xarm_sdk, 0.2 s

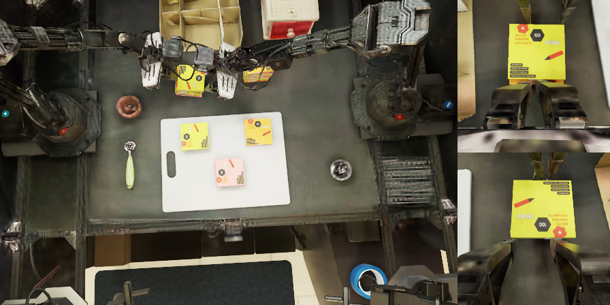R 97 52 42, 6 60 -80, 100 -9 0, 40. L 122 149 46, -6 -52 -85, -100 9 2, 4. Camera -312 13 1002, 20 -1 -98, -5 -100 0
right.set_servo_cartesian([97.0, 52.4, 42.4, 179.7, -37.3, 84.8])
right.set_gripper_position(597)
left.set_servo_cartesian([121.8, 148.8, 45.7, 179.0, -31.3, -94.5])
left.set_gripper_position(57)

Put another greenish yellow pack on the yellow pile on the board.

right.set_servo_cartesian([97.3, 59.0, 48.0, 179.8, -38.6, 85.3])
right.set_gripper_position(591)
left.set_servo_cartesian([117.4, 140.2, 46.0, 179.1, -31.3, -95.7])
left.set_gripper_position(48)
